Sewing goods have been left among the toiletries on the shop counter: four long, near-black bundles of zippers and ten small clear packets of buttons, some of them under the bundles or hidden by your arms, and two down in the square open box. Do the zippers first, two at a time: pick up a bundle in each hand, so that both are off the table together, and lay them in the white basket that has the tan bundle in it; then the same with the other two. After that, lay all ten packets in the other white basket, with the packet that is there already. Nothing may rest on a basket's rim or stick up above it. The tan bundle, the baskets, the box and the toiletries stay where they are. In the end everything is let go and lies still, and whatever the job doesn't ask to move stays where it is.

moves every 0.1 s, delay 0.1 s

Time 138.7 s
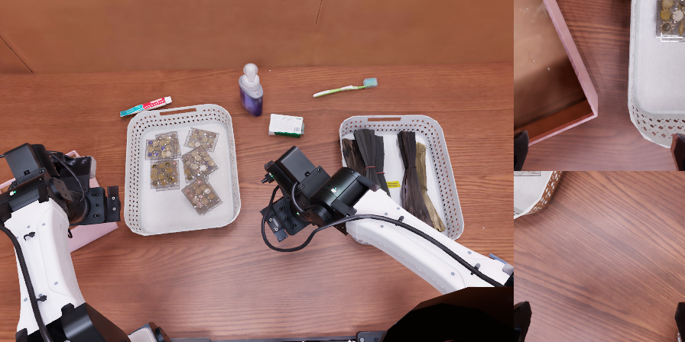C565 R516687315482594527582500557090 L417687314496595531599500512090

hold
hold
hold
hold
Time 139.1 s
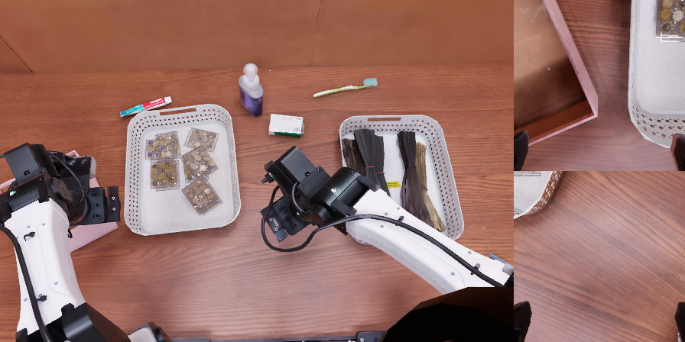C565 R516687315482594527582500557090 L417687314496595531599500512090

hold
hold
hold
hold
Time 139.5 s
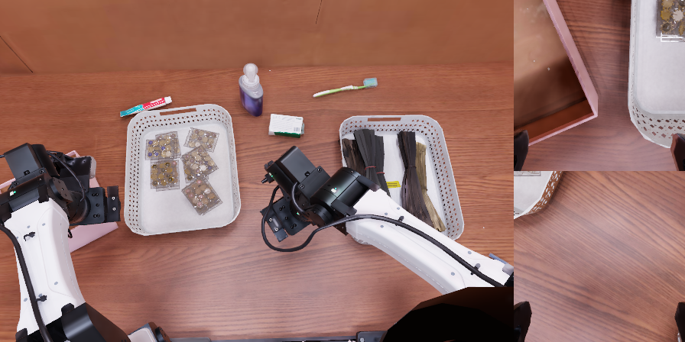C565 R516687315482594527582500557090 L417687314496595531599500512090

done
